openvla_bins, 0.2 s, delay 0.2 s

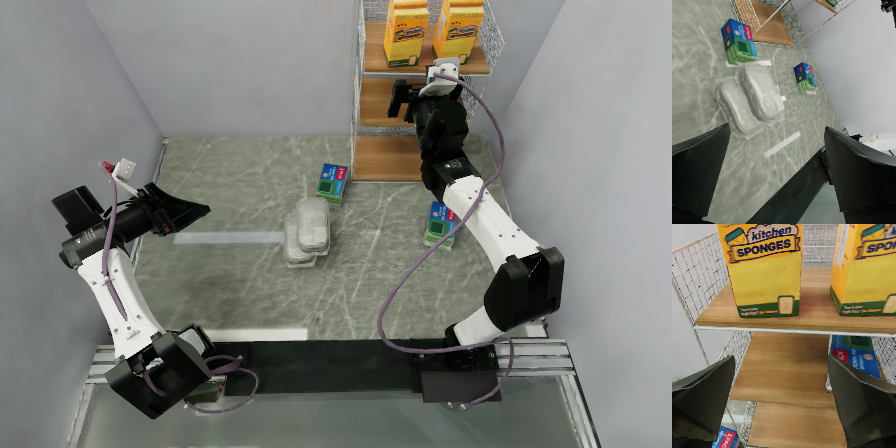R 176 -302 803, -8 -93 36, 100 -6 5, 85. L -295 -31 760, 67 -53 53, 60 -3 -80, 83. Camera 951, 1 -51 -86

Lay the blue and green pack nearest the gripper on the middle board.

136 147 139 121 130 131 255 128 128 128 128 128 128 254
